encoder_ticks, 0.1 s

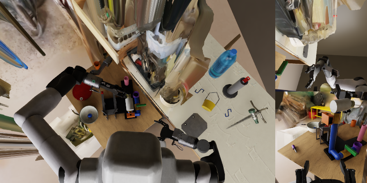R joints -49 27 9 -120 13 -12 59, 203 -88 71, 34 90 -26, 94 -35 0, 70. L joints -73 47 103 -73 -108 65 -64, 358 59 168, -34 -93 -11, 2 -13 99, 42. Camera 46 10 1223, 30 -1 -95, 3 -100 1
1490,2360,2154,681,2194,1915,2719,70,1216,2580,3216,1216,815,2785,1320,42

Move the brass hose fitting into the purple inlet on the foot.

1490,2360,2154,681,2194,1914,2719,70,1213,2573,3223,1208,799,2779,1335,0
